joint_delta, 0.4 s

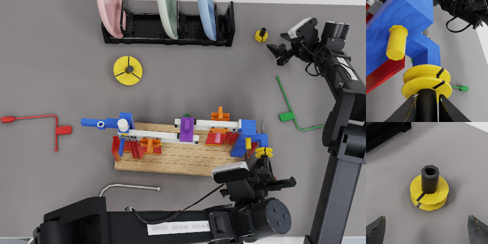R joints -13 146 117 -9 -47 -31, 649 -317 41, 66 55 -50, 64 -77 0, 62. L joints -81 120 82 6 -50 -72, 227 -204 145, 84 -39 -36, -4 -72 69, 15. Camera -5 9 853, 42 -4 -91, 0 -100 4

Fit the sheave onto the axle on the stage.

R511546563492502510499 L503499498504505505485
